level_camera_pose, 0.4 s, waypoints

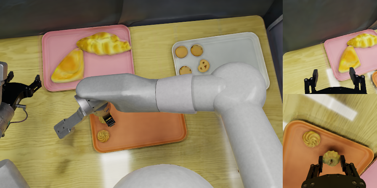R -113 1098 220, 1 100 1, -56 0 83, 40. L -335 957 301, 12 58 81, 99 -1 -14, 71. Camera 1140, 0 97 26, 100 0 0
R472774305501600501444500583040 L416739325512558581599499486071

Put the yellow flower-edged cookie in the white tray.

R472773306500600501444500583018
